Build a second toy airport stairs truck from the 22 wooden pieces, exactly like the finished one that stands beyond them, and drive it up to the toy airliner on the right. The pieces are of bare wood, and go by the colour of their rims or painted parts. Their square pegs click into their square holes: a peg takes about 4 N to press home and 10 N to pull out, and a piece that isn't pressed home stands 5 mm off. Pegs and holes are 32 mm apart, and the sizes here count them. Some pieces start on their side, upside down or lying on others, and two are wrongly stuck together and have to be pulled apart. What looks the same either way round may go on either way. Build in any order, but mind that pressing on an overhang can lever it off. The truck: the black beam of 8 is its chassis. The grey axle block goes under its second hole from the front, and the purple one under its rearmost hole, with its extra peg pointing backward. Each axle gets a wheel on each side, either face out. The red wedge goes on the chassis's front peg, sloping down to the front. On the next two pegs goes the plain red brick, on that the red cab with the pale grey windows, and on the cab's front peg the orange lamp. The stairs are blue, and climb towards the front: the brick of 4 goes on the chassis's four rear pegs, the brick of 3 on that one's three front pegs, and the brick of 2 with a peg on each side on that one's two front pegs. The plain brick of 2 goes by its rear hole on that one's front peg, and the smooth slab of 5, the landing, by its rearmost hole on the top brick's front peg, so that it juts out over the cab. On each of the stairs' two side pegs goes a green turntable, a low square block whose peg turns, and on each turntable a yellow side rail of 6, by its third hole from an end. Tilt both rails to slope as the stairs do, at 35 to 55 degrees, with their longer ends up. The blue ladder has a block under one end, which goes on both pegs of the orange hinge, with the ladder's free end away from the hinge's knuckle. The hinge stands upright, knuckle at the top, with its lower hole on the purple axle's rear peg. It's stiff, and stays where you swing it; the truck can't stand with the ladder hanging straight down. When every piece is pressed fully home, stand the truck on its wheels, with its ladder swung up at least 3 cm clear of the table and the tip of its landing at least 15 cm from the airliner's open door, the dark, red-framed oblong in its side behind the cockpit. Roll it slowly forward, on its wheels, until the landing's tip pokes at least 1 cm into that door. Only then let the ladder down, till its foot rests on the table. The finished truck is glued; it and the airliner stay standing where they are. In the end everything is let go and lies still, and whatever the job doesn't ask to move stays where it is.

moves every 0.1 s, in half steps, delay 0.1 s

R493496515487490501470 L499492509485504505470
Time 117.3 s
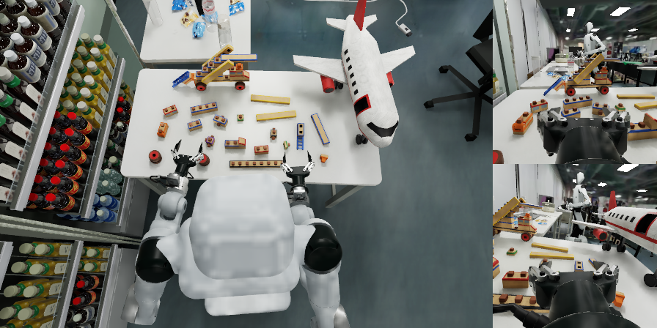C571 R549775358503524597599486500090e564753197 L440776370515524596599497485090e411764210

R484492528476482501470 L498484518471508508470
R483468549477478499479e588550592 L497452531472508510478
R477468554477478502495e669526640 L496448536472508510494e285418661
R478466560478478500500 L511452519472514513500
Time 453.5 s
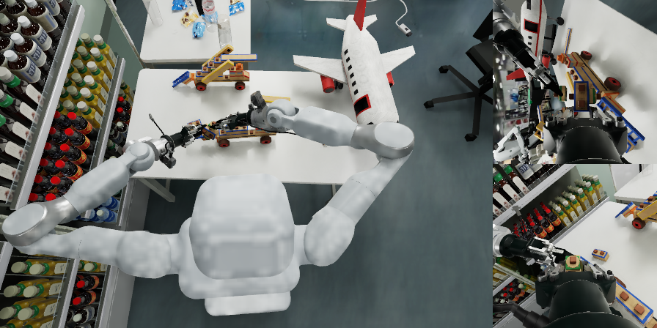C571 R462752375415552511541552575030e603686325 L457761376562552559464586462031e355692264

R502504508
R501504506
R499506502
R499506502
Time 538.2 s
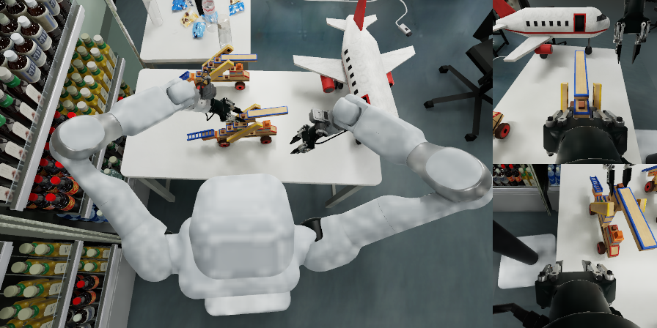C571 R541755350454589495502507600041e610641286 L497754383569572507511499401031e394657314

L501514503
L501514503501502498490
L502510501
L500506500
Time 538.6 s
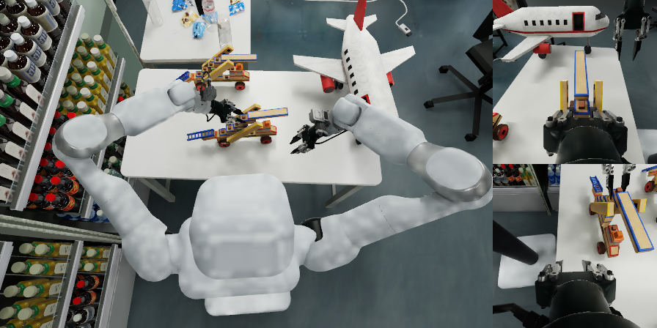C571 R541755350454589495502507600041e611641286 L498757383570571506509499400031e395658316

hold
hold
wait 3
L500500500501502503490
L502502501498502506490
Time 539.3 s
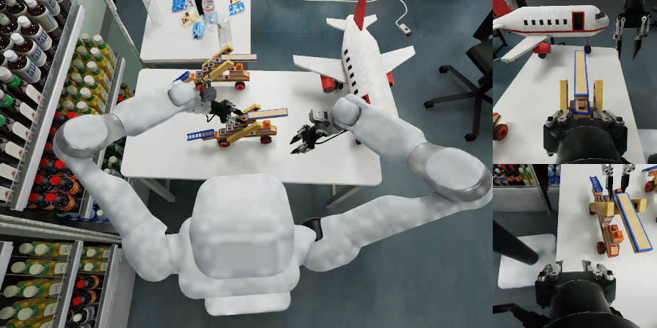C571 R541755350454589495502507600041e611641286 L498757383570571506509500400031e395659316

L502500501498502506490
L502500501
hold
L500504500
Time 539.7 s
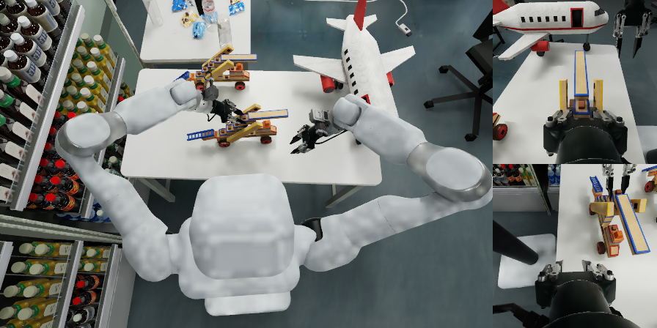C571 R541755350454589495502507600041e611641286 L498758383568573505508499400031e396658317

L500506500
L500508500
L500508500
L500508500
L500510500
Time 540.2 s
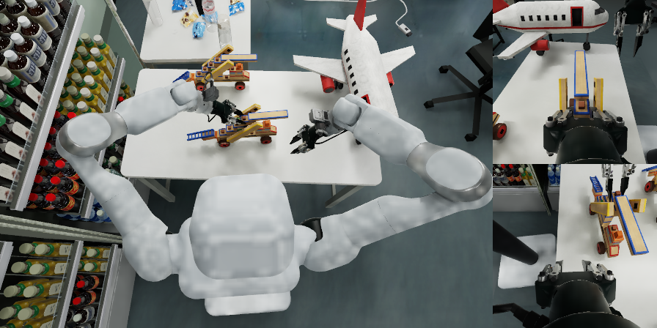C571 R541755350454589495502507600041e611641286 L498759383568573505508499400031e397659317

L499512502
L500508500
hold
hold
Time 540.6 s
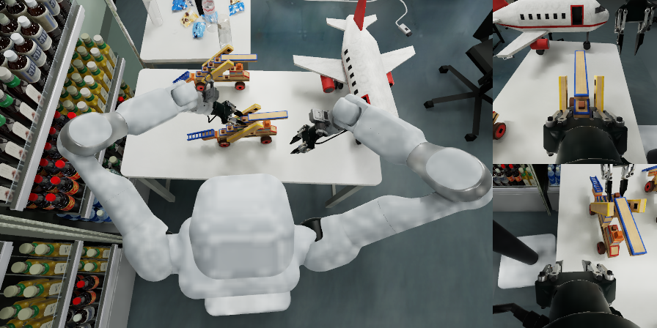C571 R541755350454589495502507600041e611641286 L498761383568573505508499400031e397659318

hold
L500508500500500504490
L498514499500498507490
L498518496
L494520494
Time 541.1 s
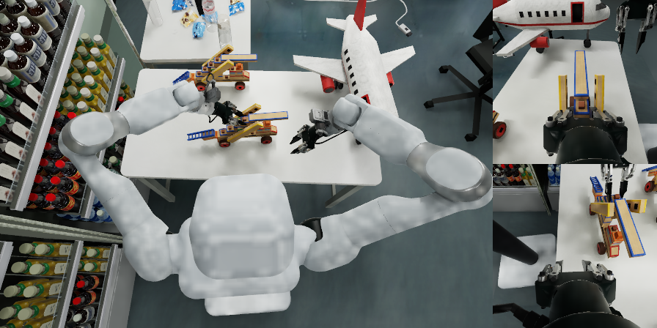C571 R541755350454589495502507600041e611641286 L498762383566574506509500400031e398659318

L494520494
L494516494
L493516496
L493514496
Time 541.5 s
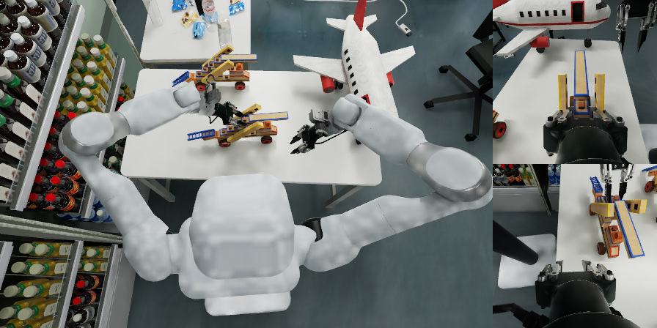C571 R541755350454589495502507600041e611641286 L499762383567574506509500400031e398659318

L492514495
L495504497
L497494501499500502490
L497494501
L500496500
L502496501
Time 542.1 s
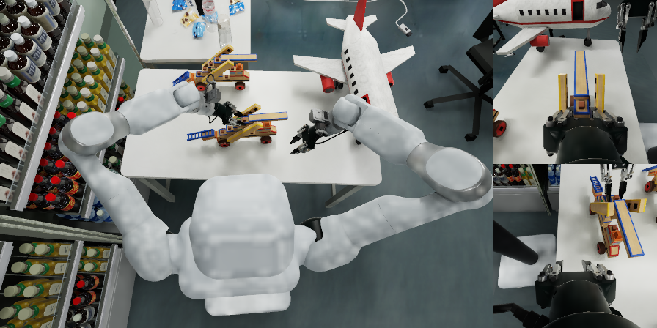C571 R541755350454589495502507600041e611641286 L498762383566575506509500400031e398659318

L502496501
L500496500
L500496500
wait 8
L502500501
L500502500
L500502500500500500514
L500502500500500500511
L500502500500500500510
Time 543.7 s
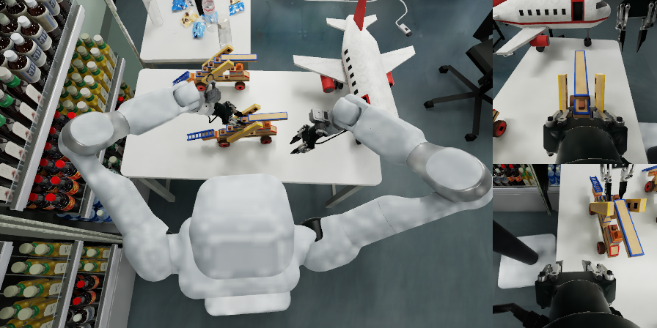C571 R541755350454589495502507600041e611641286 L498761383567574506509500400039e398658318

L496508500
L496508500
L497508498
L497508498
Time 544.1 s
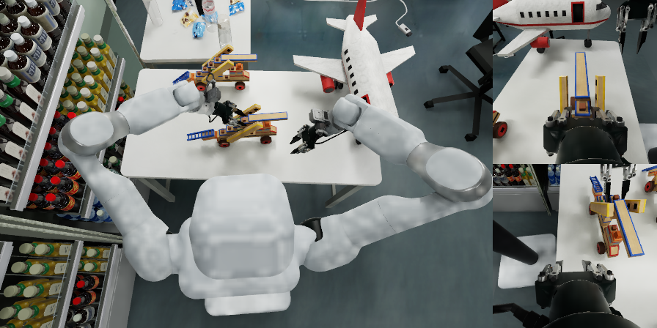C571 R541755350454589495502507600041e611641286 L498761384567574506509500400041e398658318

L489496498
L482484498
L466462497
L456450495
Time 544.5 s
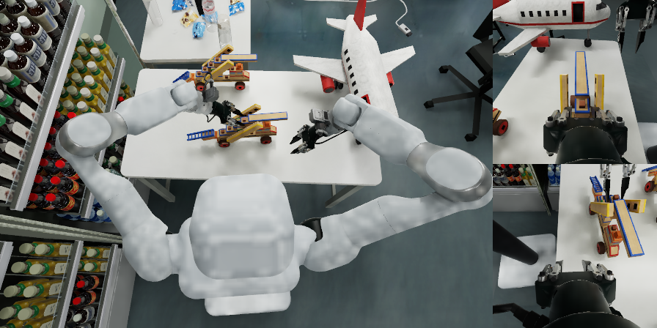C571 R541755350454589495502507600041e611641286 L495758383566575505509499400041e395658315

L442470498501500491507
L434498496502500482507
L449514494500498488505e449538476
L457524494499500490500e455544481
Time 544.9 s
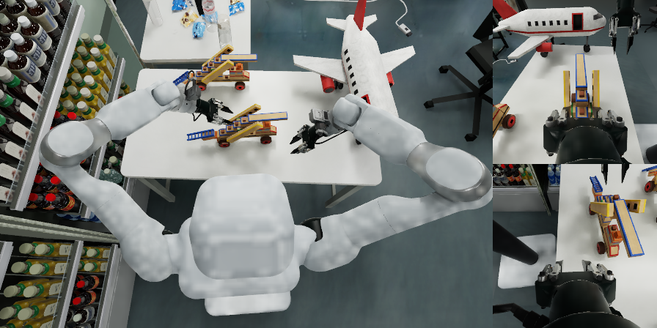C571 R541755350454589495502507600041e611641286 L482756383571570507510500400047e386660309

L458526492502502482500
L446538496499498483500
L448542495498498484500
L454536497500500486500
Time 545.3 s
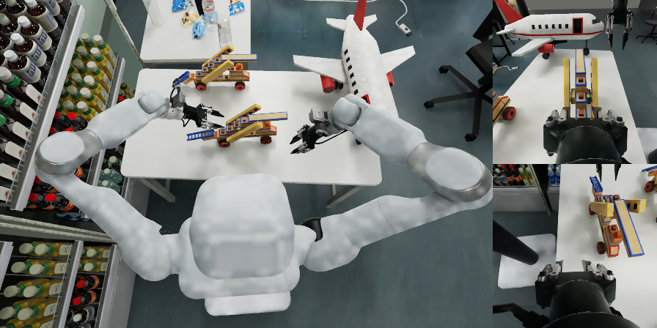C571 R541755350454589495502507600041e611641286 L474761381580560507508500400047e378669306

L454538497500498488500
L466528497501498491500
L488526497500500493500
L503524499500500493500e497532505
